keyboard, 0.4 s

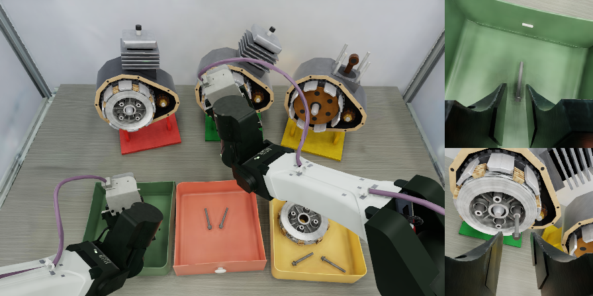R 38 514 498, -3 20 98, 91 -40 11, 32. L -196 669 299, -21 53 82, 97 0 25, 23. Camera 709, 0 80 60, 100 0 0

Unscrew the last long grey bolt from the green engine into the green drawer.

R> f1 w1 x1 L> d1 w1 l1
